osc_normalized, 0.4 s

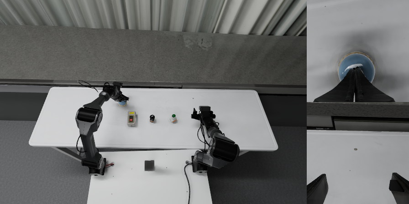R 307 -336 101, 88 -3 -47, -3 -100 0, 69. L 431 192 57, 33 -8 -94, -25 -97 0, 0. Camera -170 -17 1029, 51 -2 -86, -3 -100 0

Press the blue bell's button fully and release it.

[0.000, 0.000, 0.000, 0.000, 0.000, 0.000, -0.41, -0.005, 0.003, -0.053, 0.000, 0.000, 0.000, 1.00]
